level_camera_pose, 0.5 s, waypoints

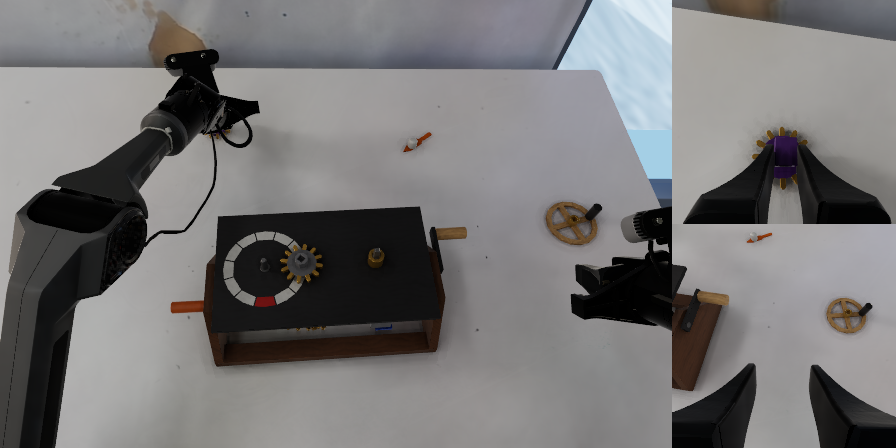R 313 485 240, -15 75 65, 98 0 21, 39. L -204 640 615, -12 77 63, 98 -1 19, 16. Camera 683, 2 85 52, 100 -2 0
R578621310485575565598500521039 L449660404488577563598499519016

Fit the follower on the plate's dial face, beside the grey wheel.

R578621310485575565598500521040 L449653403488577563598500519006
